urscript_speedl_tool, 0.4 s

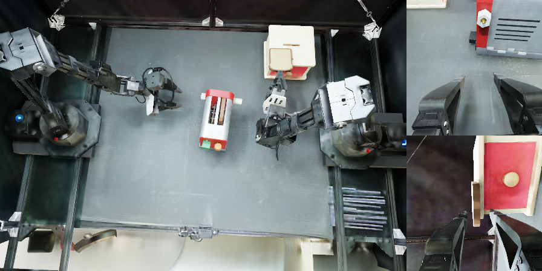R 240 920 447, 29 2 96, 0 100 -2, 31. L -87 980 395, 88 48 0, 0 -1 -100, 41. Camera 1035, -1 97 26, 100 1 0

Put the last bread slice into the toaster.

speedl(in_tool([0.001, -0.002, 0.010, -0.01, 0.02, -0.01]), a=5) # right
rq_move(126) # right
speedl(in_tool([0.000, 0.000, 0.000, 0.00, 0.00, 0.00]), a=5) # left
rq_move(78) # left
